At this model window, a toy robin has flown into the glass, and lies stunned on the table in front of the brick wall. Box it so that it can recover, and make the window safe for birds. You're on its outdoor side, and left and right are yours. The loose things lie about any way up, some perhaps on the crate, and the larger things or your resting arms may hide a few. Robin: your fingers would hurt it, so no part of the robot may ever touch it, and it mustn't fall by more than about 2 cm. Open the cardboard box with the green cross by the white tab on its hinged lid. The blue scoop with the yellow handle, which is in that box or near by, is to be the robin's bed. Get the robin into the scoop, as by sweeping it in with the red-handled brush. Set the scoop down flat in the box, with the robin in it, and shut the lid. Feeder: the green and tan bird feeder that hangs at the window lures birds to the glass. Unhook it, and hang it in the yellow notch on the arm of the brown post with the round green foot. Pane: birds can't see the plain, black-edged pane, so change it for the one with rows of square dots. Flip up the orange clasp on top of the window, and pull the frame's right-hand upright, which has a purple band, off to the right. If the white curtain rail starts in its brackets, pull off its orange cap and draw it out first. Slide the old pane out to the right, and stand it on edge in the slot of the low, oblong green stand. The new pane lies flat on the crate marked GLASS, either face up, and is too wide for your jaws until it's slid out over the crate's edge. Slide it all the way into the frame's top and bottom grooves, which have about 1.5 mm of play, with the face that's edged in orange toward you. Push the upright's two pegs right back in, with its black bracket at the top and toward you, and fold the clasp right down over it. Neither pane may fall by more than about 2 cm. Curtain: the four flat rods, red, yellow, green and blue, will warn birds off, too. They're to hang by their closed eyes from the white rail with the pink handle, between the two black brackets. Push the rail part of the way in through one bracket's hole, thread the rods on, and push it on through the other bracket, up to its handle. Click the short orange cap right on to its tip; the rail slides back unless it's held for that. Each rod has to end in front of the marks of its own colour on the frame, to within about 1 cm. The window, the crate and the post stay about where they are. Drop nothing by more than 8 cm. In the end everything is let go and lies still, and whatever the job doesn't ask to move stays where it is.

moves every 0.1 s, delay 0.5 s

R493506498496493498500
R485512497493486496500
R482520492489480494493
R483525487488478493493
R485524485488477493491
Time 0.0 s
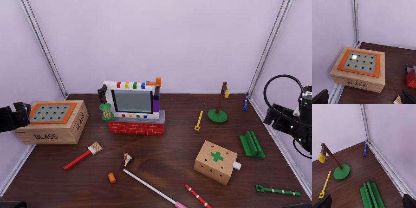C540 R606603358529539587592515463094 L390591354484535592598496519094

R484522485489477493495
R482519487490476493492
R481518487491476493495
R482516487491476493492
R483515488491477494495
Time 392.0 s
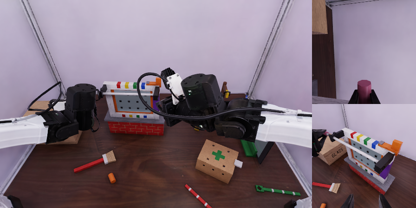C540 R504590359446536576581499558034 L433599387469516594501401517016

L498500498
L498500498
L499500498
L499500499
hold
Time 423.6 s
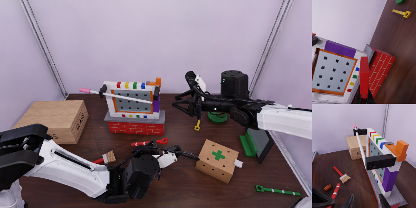C540 R515598371408520534534498594034 L498630354523515596538590477006

R500502500 L509489518499498470494
L508490518499498470494
L508489518499498470494
L508489517499498470494
L507490517499498470494
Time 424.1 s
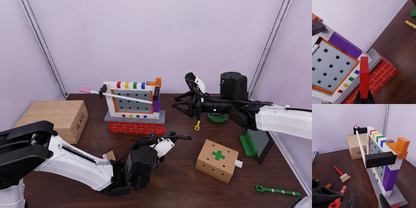C540 R515601371408520533533499594034 L498628362520510597566572479006

L507491518499498471494
L507493518498498473494
L507495518498498475494
L507495517498498477494
L507497516498498480494
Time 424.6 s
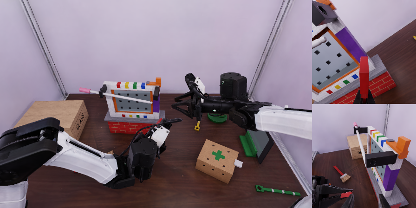C540 R515601371408520533533499594034 L498626368516507598583552482006

L508498515498500486494
L508498514498501490494
L508496513498502494494
L508494512499502496494
L509493510499502498494
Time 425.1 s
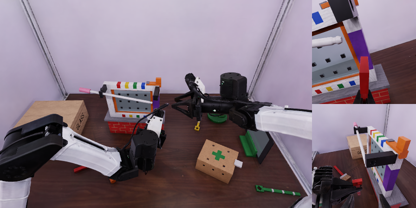C540 R515601371408520533533499594034 L497624375511506599596524488006

L507492507
L506492505500502499494
L504491504
L504489503501502498494
L504490503
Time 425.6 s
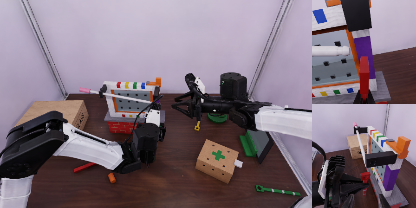C540 R515601371408520533533499594034 L497622380510506599598516490006

L504490501501502499494
L504490501501503499494
L504490501501503499494
L504490501501502498494
L504490501501502498494
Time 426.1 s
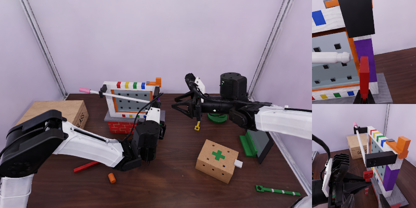C540 R515601371408520533533499594034 L497622381509507599598517490006

L504490500501502498494
L504490500
L503490500
L503490500
L501491500
L500493500
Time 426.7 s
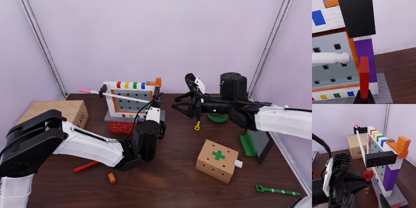C540 R515601371408520533533499594034 L497622381510507599598517489006

L500497500
hold
hold
L500502500
L500502500
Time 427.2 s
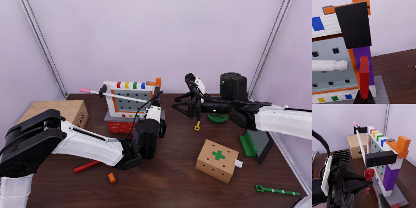C540 R515601371408520533533499594034 L498620381511506599598515488006

L500502500
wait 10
L498500500502501500494
L497498499503502500494
L495497500503502500494
L494498501
L494499500
L495498499
L496499498
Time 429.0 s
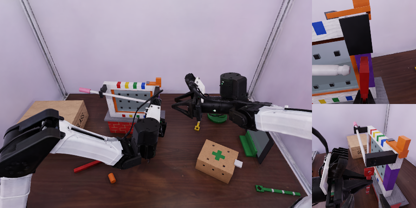C540 R515601371408520533533499594034 L498619381512505599598516488006

L496498498
L496498498
L496498499
L494495499501498498494
L492495500501496498494
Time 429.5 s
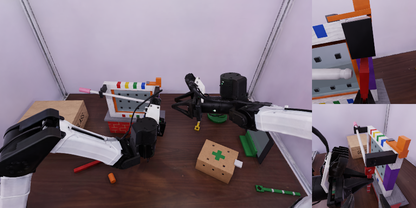C540 R515601371408520533533499594034 L498619382512504599598517487006

L492497500501495499494
L493500500500496500494
L493502500500496500494
L494502500500496501494
L495502500500497500494
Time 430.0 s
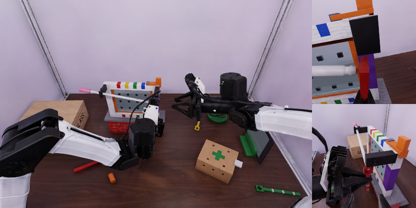C540 R515601371408520533533499594034 L497618381513503599598516487006

L496502500
L496502500
L497502500
L498502500
L499501501499502500494
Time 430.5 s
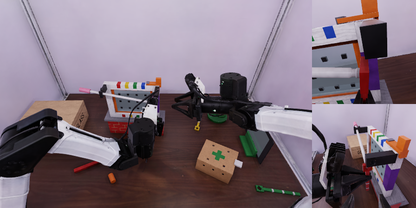C540 R515601371408520533533499594034 L496617381511503599598515489006

L500500500499506500494
L498500501499506500494
L496499501499505500494
L497500502
hold
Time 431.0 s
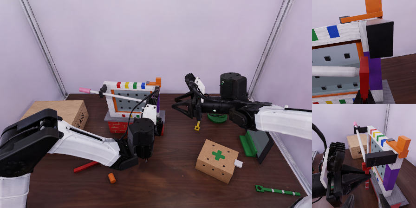C540 R515601371408520533533499594034 L495618381509502600598515491006

L503500500
L504500500
L504501499
L503500499
L503500500
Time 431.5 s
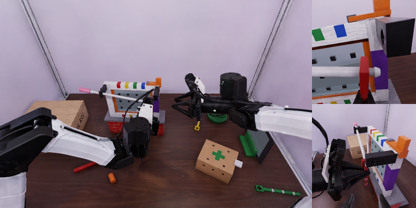C540 R515601371408520533533499594034 L492617382511503599598516489006

L503500500
L503501500
L502501500
hold
hold
hold
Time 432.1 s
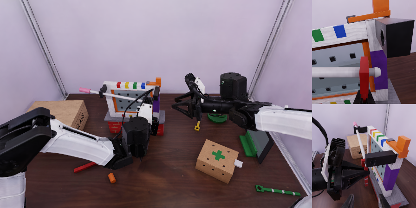C540 R515601371408520533533499594034 L492617382513503599598516487006

hold
hold
hold
hold
hold
